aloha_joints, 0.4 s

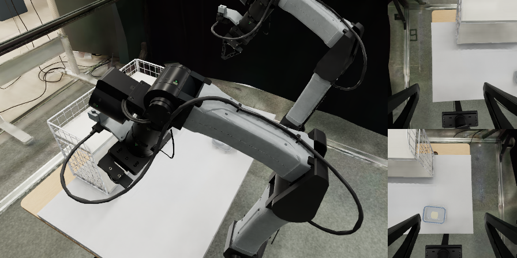R joints -13 78 99 -83 -6 -12, 282 -278 323, 48 -1 -88, 1 -100 2, 98. L joints 12 77 99 -85 7 12, 273 268 322, 47 -2 -88, -2 -100 1, 98. Camera -19 528 774, 34 -63 -70, -88 -48 0
[0.217, 1.342, 1.724, -1.481, 0.119, 0.206, 1.00, -0.226, 1.353, 1.728, -1.447, -0.103, -0.215, 1.00]

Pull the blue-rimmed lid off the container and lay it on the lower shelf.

[0.144, 1.263, 1.583, -1.326, 0.199, 0.238, 1.00, -0.226, 1.353, 1.728, -1.447, -0.103, -0.215, 1.00]
